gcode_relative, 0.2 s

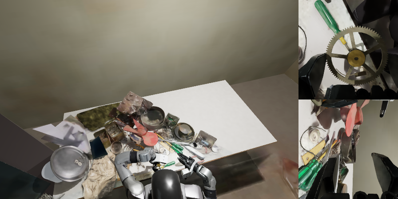R 212 -114 173, 65 71 -27, 27 11 96, 41. L 184 11 100, -19 -36 -91, -96 26 10, 76. Camera -84 57 1112, 63 1 -78, -1 -100 -2

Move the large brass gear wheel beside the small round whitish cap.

T1 G91 G1 X-0.8 Y5.7 Z0.3 A-1.8 B-2.3 C2.3 S40.0
T2 G91 G1 X23.7 Y-20.4 Z20.6 A-0.4 B0.5 C3.2 S34.9
